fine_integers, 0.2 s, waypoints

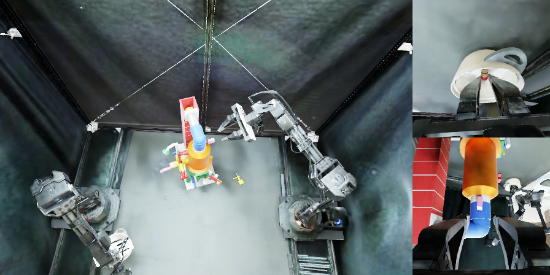R 234 -73 369, -25 73 -64, -95 -33 0, 32. L -149 340 22, 22 12 -97, -48 88 0, 15. Camera -207 7 1226, 44 -2 -90, 4 -100 4
23445,-7287,36866,-20107,14319,9421,3224,-14899,34017,2179,-7227,28062,865,1477

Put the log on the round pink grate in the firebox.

19587,-6618,37959,-20649,13319,7168,3348,-14966,33938,6799,-7168,28193,766,0
